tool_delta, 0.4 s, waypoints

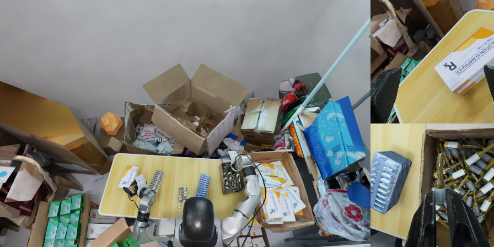R 258 1085 416, -20 96 17, 97 18 15, 9. L -321 1105 338, -79 36 50, 62 48 63, 81. Camera 1249, 0 82 57, 100 0 0

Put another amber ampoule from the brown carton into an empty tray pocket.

R491407554497485452493 L500500500500500500501
